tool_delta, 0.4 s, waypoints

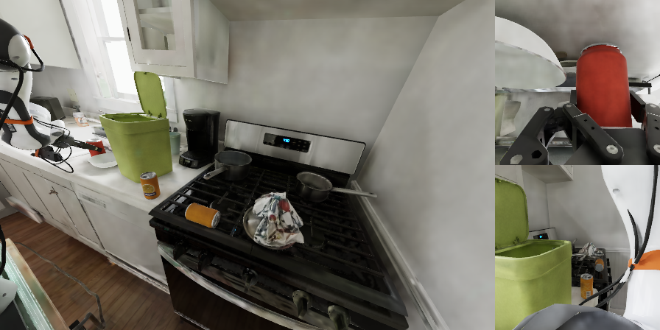R -827 374 787, 26 59 76, -95 2 32, 65. Camera 438, 5 44 90, 99 -10 0

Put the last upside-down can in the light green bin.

R504505507500500500460
